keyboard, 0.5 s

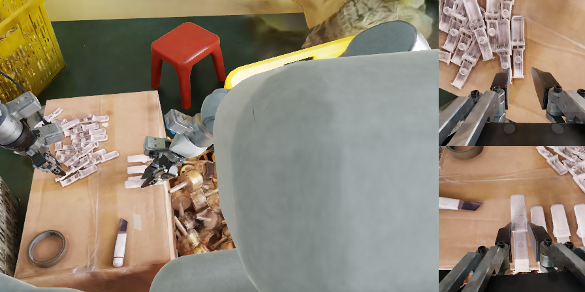R -193 797 523, -68 72 -13, -20 0 98, 21. L -408 784 551, 21 96 16, 58 0 -81, 27. Camera 845, 0 78 63, 100 0 0

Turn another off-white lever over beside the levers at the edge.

R> d1 f5 w1 x21 L> d2 f8 w1
